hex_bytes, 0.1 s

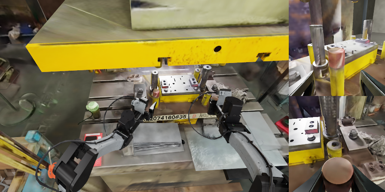R 357 614 518, 9 35 93, 100 -1 -10, 37. L 21 621 523, 55 -9 83, 84 2 -55, 64. Camera 870, -1 74 67, 100 1 0

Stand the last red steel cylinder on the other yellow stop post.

817800800803823801FFF8007FA804800800800597
